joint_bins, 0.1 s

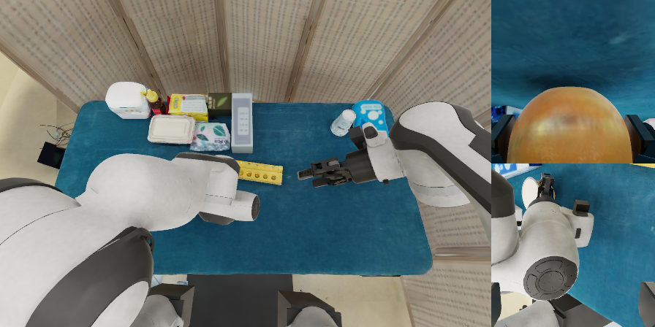R joints 14 -11 -26 -139 44 104 -83, 408 -170 276, -12 76 -63, 5 -63 -77, 85. L joints -11 27 -17 -140 70 109 -32, 389 238 33, 15 85 -51, -98 18 0, 67. Camera 223 -9 838, 36 1 -93, 7 -100 1

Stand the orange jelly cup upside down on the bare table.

128 128 128 128 128 128 128 255 128 128 128 128 128 128 128 80
